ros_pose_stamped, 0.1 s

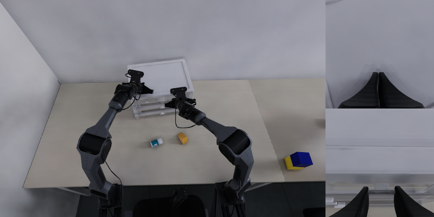R 449 -60 176, 72 8 -69, 12 -99 1, 28. L 498 132 244, 67 -23 -70, -32 -95 0, 0. Camera -113 30 1018, 52 -1 -85, -2 -100 -1
right_pose: {position: {x: 0.4492, y: -0.0603, z: 0.1762}, orientation: {x: -0.918, y: -0.060, z: -0.391, w: 0.019}}
right_gripper: {position: 0.0283}
left_pose: {position: {x: 0.4978, y: 0.1324, z: 0.2442}, orientation: {x: 0.911, y: -0.148, z: 0.380, w: 0.064}}
left_gripper: {position: 0.0000}

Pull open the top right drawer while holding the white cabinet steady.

right_pose: {position: {x: 0.4409, y: -0.0620, z: 0.1754}, orientation: {x: -0.918, y: -0.060, z: -0.391, w: 0.019}}
right_gripper: {position: 0.0000}
left_pose: {position: {x: 0.4965, y: 0.1327, z: 0.2374}, orientation: {x: 0.916, y: -0.150, z: 0.367, w: 0.058}}
